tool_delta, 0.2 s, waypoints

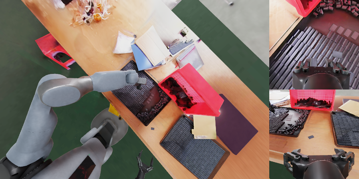R 123 724 -473, 44 59 67, 83 1 -56, 103. L 84 790 110, 34 94 -7, -20 0 -98, 44. Camera 829, 1 100 10, 100 -1 0

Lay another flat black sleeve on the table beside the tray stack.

L494494503500500500501
